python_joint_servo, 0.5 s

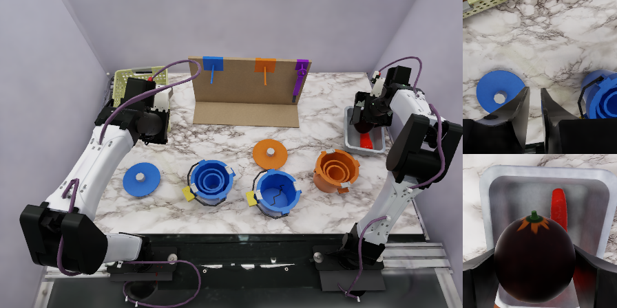R joints -19 119 93 -36 -5 -7, 456 -445 77, 47 -6 -88, -18 -98 -3, 74. L joints -11 79 70 -47 0 0, 323 245 193, 56 -10 -82, -19 -98 -1, 15. Camera -109 44 852, 49 -1 -87, -1 -100 0
right.servo_j([-0.330, 2.071, 1.618, -0.624, -0.094, -0.121])
right.gripper.move(0.074)
left.servo_j([-0.196, 1.377, 1.228, -0.816, 0.007, -0.001])
left.gripper.move(0.015)

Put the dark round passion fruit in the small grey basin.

right.servo_j([-0.335, 2.086, 1.573, -0.519, -0.072, -0.110])
right.gripper.move(0.033)
left.gripper.move(0.014)
